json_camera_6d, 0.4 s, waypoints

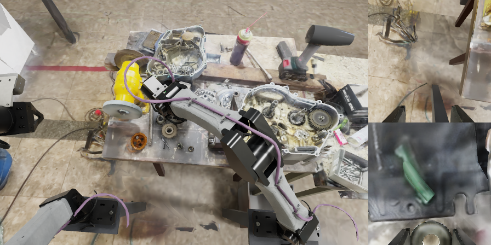R -23 -47 776, 11 0 99, 96 26 -11, 28. L -379 -11 510, -4 -5 100, 100 -9 3, 30. Camera 723, 0 -35 -93
{"right": {"position": [-0.023, -0.047, 0.776], "rotation": [0.260, -0.965, -0.025, 0.959, 0.261, -0.108], "gripper": 0.028}, "left": {"position": [-0.379, -0.011, 0.510], "rotation": [-0.092, -0.994, -0.057, 0.995, -0.094, 0.031], "gripper": 0.030}}

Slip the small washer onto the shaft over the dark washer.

{"right": {"position": [-0.028, -0.082, 0.694], "rotation": [0.304, -0.949, -0.083, 0.952, 0.305, -0.012], "gripper": 0.000}, "left": {"position": [-0.379, -0.011, 0.510], "rotation": [-0.092, -0.994, -0.055, 0.995, -0.094, 0.030], "gripper": 0.031}}
